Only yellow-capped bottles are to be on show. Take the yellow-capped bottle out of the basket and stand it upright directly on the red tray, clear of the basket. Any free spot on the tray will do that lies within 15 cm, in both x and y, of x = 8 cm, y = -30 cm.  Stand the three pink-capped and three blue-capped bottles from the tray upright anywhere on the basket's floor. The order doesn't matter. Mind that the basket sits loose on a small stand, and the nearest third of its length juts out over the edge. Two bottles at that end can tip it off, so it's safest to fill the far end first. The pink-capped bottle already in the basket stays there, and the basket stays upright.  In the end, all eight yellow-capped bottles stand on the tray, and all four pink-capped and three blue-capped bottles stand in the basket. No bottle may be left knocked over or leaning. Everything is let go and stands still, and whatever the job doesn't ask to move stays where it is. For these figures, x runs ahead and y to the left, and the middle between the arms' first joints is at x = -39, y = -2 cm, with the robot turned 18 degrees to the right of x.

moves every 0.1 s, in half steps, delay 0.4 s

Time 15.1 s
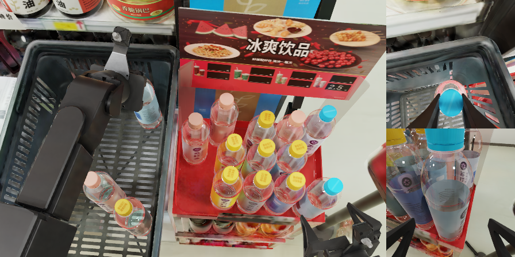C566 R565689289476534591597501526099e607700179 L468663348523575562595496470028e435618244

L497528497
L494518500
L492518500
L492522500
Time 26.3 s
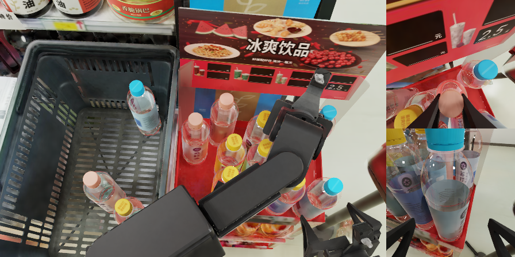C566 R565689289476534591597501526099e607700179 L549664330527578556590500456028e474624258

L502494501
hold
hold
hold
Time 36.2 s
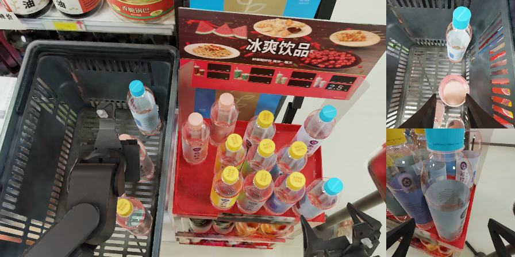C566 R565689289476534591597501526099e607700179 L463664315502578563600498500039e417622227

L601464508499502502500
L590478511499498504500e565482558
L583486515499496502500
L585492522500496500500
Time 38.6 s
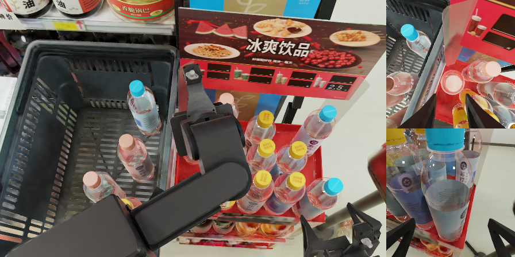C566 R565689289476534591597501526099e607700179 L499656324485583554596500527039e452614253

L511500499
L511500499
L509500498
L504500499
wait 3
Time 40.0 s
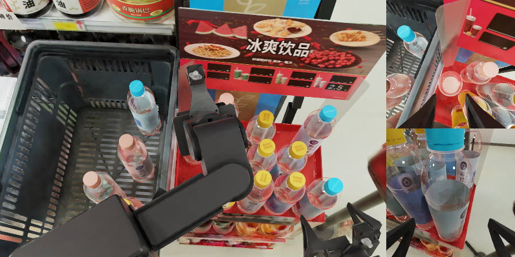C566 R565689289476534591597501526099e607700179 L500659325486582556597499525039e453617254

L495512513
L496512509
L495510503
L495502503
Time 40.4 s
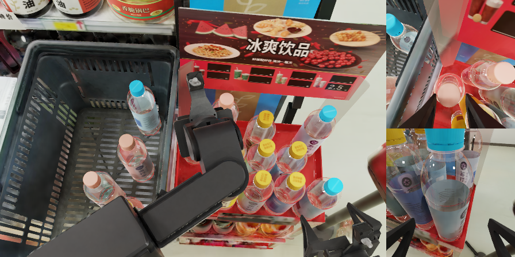C566 R565689289476534591597501526099e607700179 L500666327486582555597500526039e455623254

L495500503
L495500503
L495500503
L495500503500498500461
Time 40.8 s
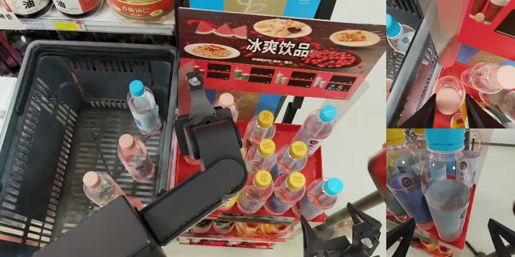C566 R565689289476534591597501526099e607700179 L500668328486582555597500526039e455624254

L498500501500500500461
L500500500500500500473
L500500500500500500473
L500500500500500500473
L501482498
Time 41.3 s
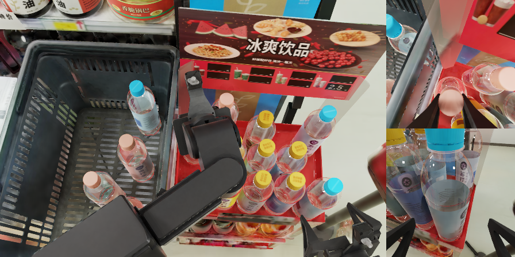C566 R565689289476534591597501526099e607700179 L499668328485582555596500527028e455624254

L501464498
L503456497
L502444501
L505450503506502502490
L503462505506502502490e498486499
L503476503e496496499
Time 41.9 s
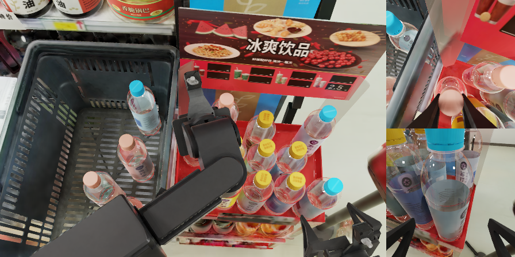C566 R565689289476534591597501526099e607700179 L499667327485584552596500528028e455622254

L505480505505502497490
L505482503
L503482503
L504484501
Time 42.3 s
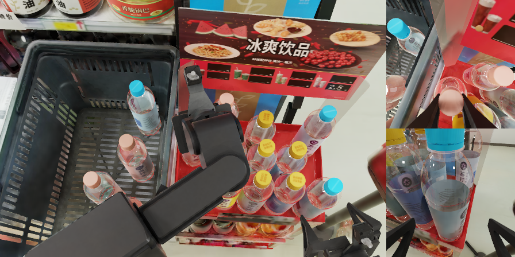C566 R565689289476534591597501526099e607700179 L498663327484583553596501528028e455620254

L504484501
L501486502
L499490502
hold
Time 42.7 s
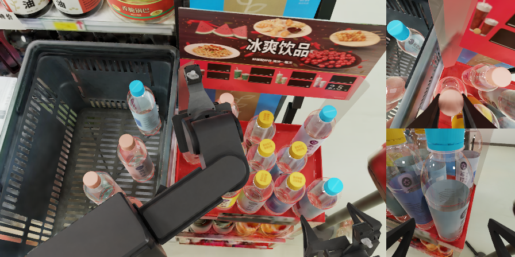C566 R565689289476534591597501526099e607700179 L499663327485583553596500527028e455620254

hold
hold
hold
L498478499
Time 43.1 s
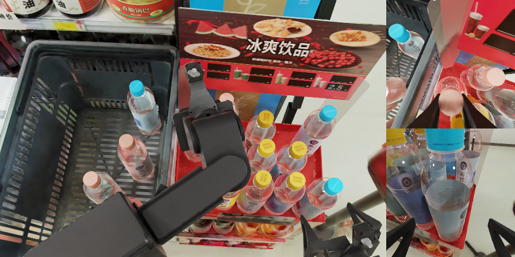C566 R565689289476534591597501526099e607700179 L500661328485583554596499527028e455619254

L498452499
L497412505
L494390507
L495384505
L493388504
L491392504
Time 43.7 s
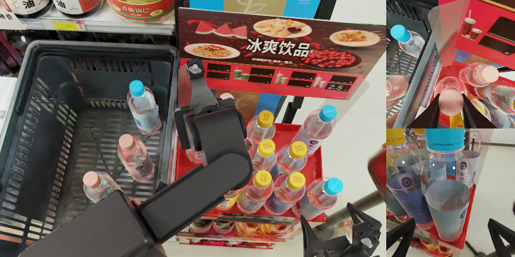C566 R565689289476534591597501526099e607700179 L500653327486584553596499526028e455613254

L490392508e513400483
L487390509e518398478
L485382511505496505490
L482390514505496503490
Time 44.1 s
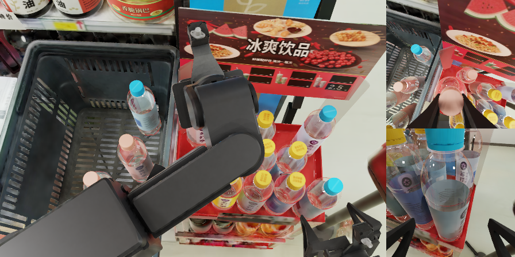C566 R565689289476534591597501526099e607700179 L501630326487583554597499525028e455596252

L478406513
L456440519e504446476
L434464524501492498490e488462476
L408488528501490502490
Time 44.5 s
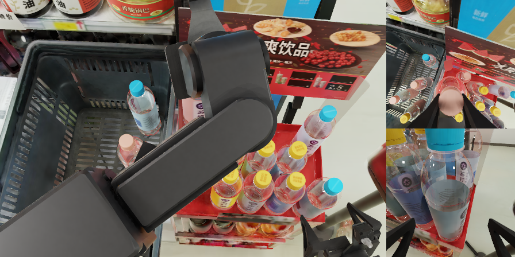C566 R565689289476534591597501526099e607700179 L500608327487582555597499524028e457579248

L388500535502488499490
L389512531501488496490
L399520530499490498490e464508488
L408520528499494498490e470504488
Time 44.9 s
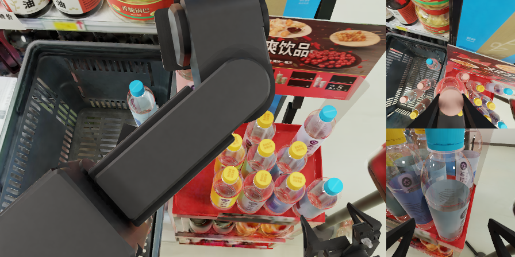C566 R565689289476534591597501526099e607700179 L495599329488582556598500521028e457571244

L405510525498492499490
L396502525503490497490
L394510524501488496490
L396520525499490496490
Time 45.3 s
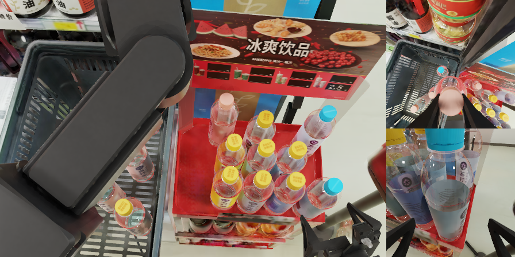C566 R565689289476534591597501526099e607700179 L480602334489583555598499522028e450573242

L403522524497492495490
L401518524499490496490
L399514523499490496490
L399518521499490496490
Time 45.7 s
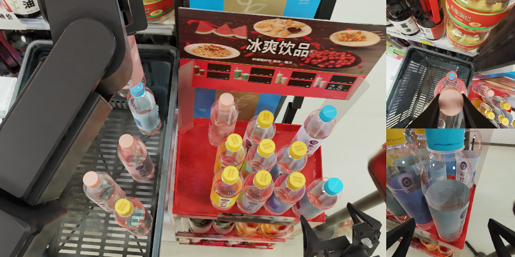C566 R565689289476534591597501526099e607700179 L465601339488581557597498522028e446574240

L397524521499488496490
L409544516499490496490
L422560513499490496490
L451578506497492497490
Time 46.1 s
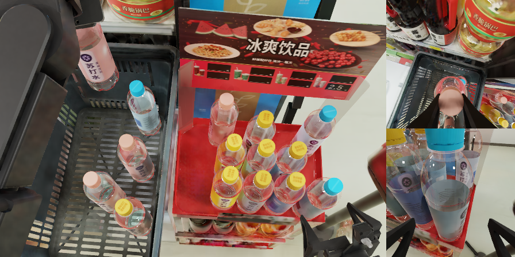C566 R565689289476534591597501526099e607700179 L451603343489582556598498522028e443577241

L468586502499492498490
L482586497
L491586496
L497584497
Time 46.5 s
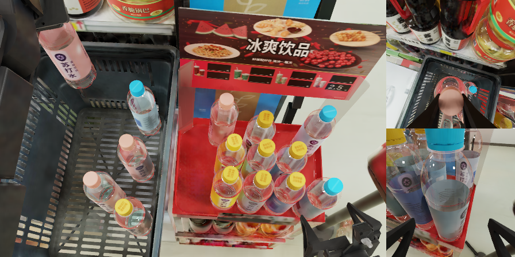C566 R565689289476534591597501526099e607700179 L440612347488582557597496525028e441582242

L497582497
L495584497
L491584496
L491584496
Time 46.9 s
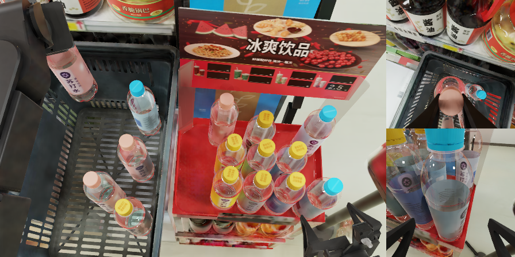C566 R565689289476534591597501526099e607700179 L439627347488581557596496526028e438590242

L491584496
L491582496
L489584495
L489580495
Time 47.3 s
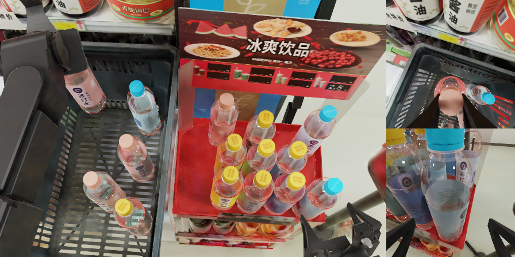C566 R565689289476534591597501526099e607700179 L440642347488581557597496526028e436598243

L489572495
L488554497
L488542499e499534502
L485534500e499530502
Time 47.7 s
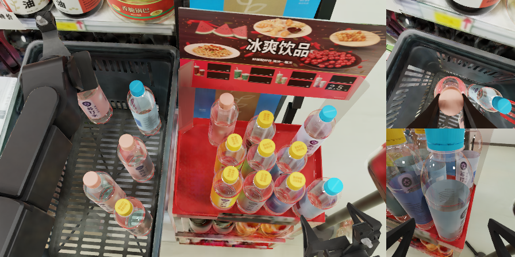C566 R565689289476534591597501526099e607700179 L440657347488582557597496526028e436605244

L492538500
L496534499
L500528500
L501524502
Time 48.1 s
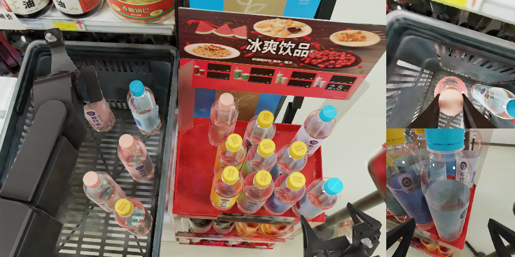C566 R565689289476534591597501526099e607700179 L439664347488581557596496526028e435611244

L501524502
L502526501
L500526500
L498522499
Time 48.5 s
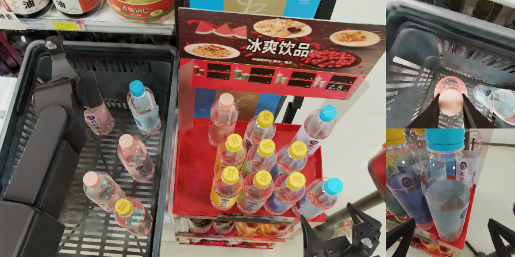C566 R565689289476534591597501526099e607700179 L439668347488582557596496526028e435614245

L500516500
L500512500
L500512500
L500512500
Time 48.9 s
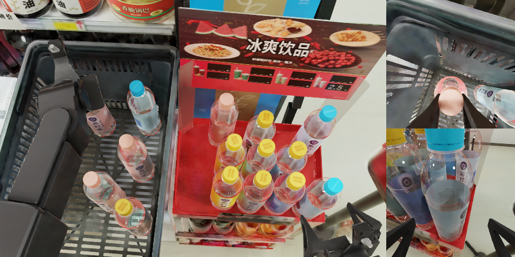C566 R565689289476534591597501526099e607700179 L439671347488582556596496526028e436615245

L500510500
L500510500
L501510498
L501510498
L501510498
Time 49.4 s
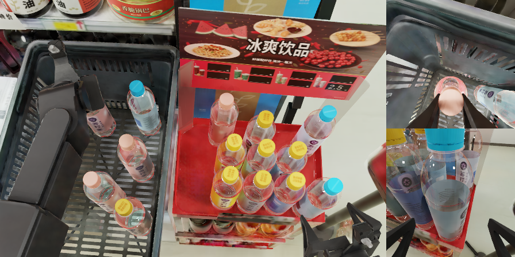C566 R565689289476534591597501526099e607700179 L439671347488582557596496527028e436615245

L501506498
L501504498
L501504498
L501504498
L501504498
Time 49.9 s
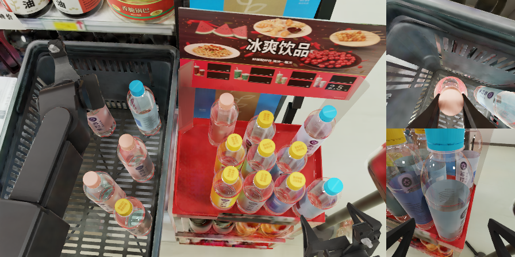C566 R565689289476534591597501526099e607700179 L439671347487581557596496527028e437615245

L501504498
L501504498
L501504498
hold
hold
L501504498
L499504498
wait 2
L500502500498500499514
L500502500498500499513
L500502500500500500511
hold
L499494502
L499494502
L499494504
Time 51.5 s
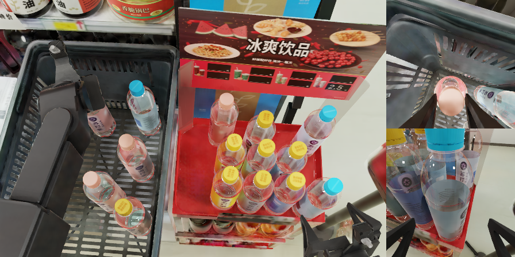C566 R565689289476534591597501526099e607700179 L439672347488582556596496527039e437616245

L502474494
L502458484
L509428482504508501500
L499406481506508502500
L508396477507510504500
L529394477509514504500
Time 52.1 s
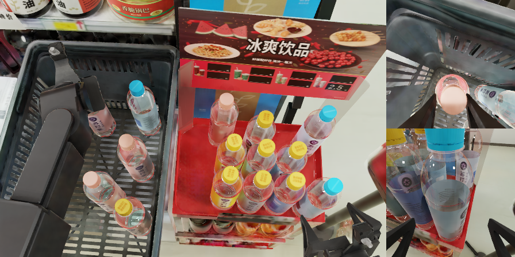C566 R565689289476534591597501526099e607700179 L441671345488583555596496528039e435614244

L551416478509516504500
L559436478507514504500
L565462480505512503500
L567470482506512502500e498502499
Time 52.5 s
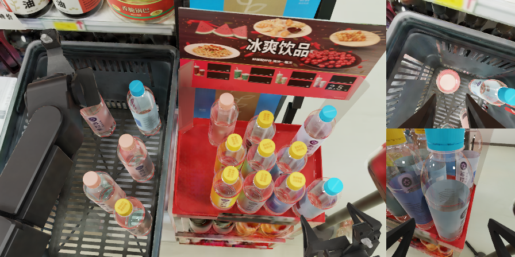C566 R565689289476534591597501526099e607700179 L443653341490581558597496522039e430607240

L572480486506512502500e505508505
L584488489504512499500
L594506487502514501500
L594504489504514501500
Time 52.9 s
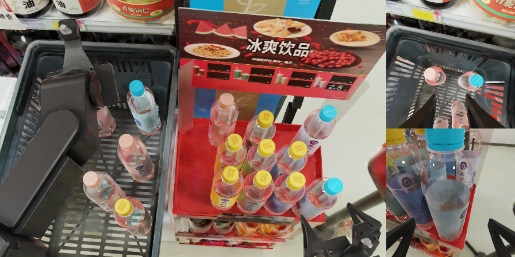C566 R565689289476534591597501526099e607700179 L454645338492579561599498515039e429603239

L588506488503512503500
L584504487503512503500
L588504486504512501500
L586504485504512501500
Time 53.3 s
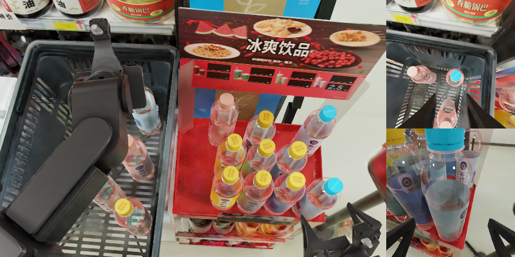C566 R565689289476534591597501526099e607700179 L469643336496577564599497510039e432603242

L586506487501512502500
L586506487503512503500
L586508487503512503500e538518522
L584510487502512501500e538522522
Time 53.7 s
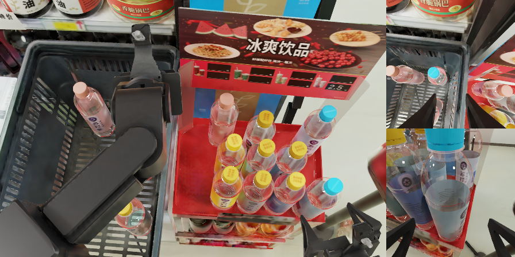C566 R565689289476534591597501526099e607700179 L484642335499575566600497505039e438604245

L584520489501512498500
L577520491504512499500
L549514494504508501500
L534526496500506500500
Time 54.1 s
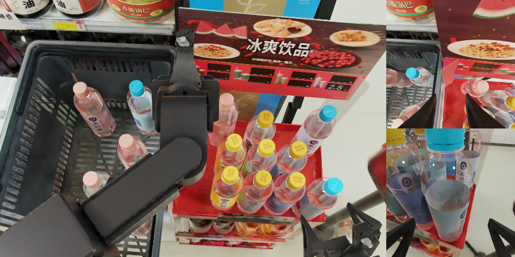C566 R565689289476534591597501526099e607700179 L499643334501574568600499499039e445606250

L526528503502506501500
L526534503502506501500
L520530503
L508520502499502502500
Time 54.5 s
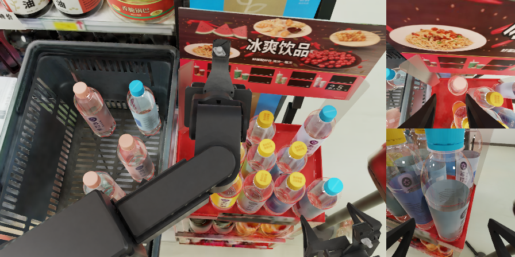C566 R565689289476534591597501526099e607700179 L509646333505572569600499494039e451609253

L503514505
L500516506
L500522506502500501500
L503524505
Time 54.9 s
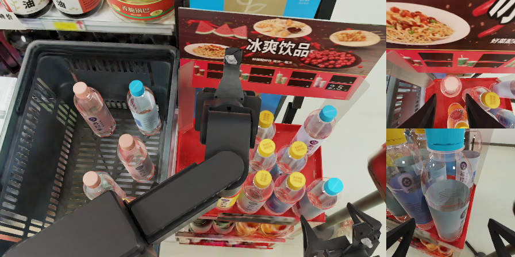C566 R565689289476534591597501526099e607700179 L514651333508572569600499490039e453612254

L501524502499502502500
L501518504
L501510504
L501508502
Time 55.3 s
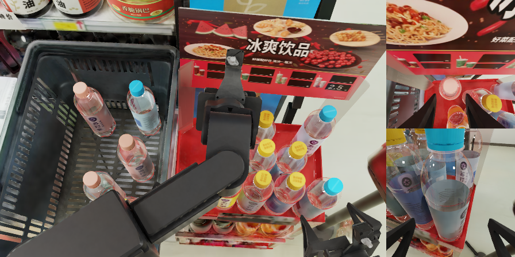C566 R565689289476534591597501526099e607700179 L514653334508571570599499490039e453614254

L500506500
L500506500
L500506500
L500504500
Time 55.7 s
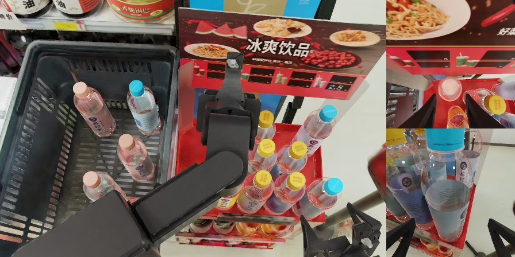C566 R565689289476534591597501526099e607700179 L514655335508571570599499489039e454615254

hold
hold
hold
L500520506
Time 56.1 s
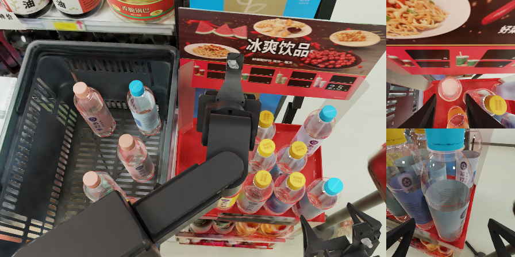C566 R565689289476534591597501526099e607700179 L514656335508571570599500489039e454616254

L500540515
L500558516
L497556518
L495538517
L496526515
L496512509
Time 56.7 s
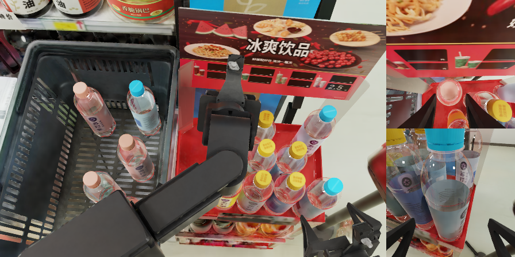C566 R565689289476534591597501526099e607700179 L515662337508571570599500488039e455619254

L497506503
hold
hold
hold
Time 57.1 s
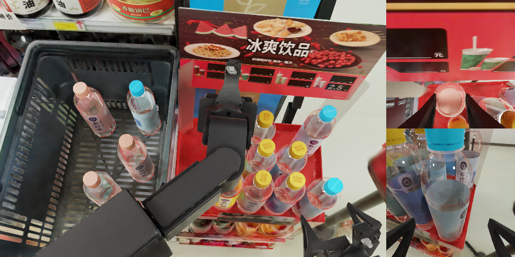C566 R565689289476534591597501526099e607700179 L515668340508571570599500489039e458622255

hold
L500500500500500500461
L500500500500500500461
L500500500500500500473
L500500500500500500473
L500500500500500500473
